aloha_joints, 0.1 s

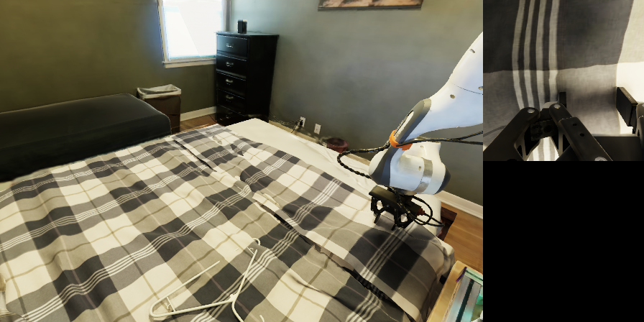R joints -19 22 -15 -150 29 168 28, 313 -262 105, -1 3 -100, 100 -1 -1, 53. Camera 189 540 721, 65 -56 -52, -63 -77 4
[-0.327, 0.378, -0.268, -2.610, 0.506, 2.931, 0.495, 0.60]

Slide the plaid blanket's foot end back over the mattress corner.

[-0.376, 0.418, -0.226, -2.586, 0.534, 2.978, 0.444, 0.60]
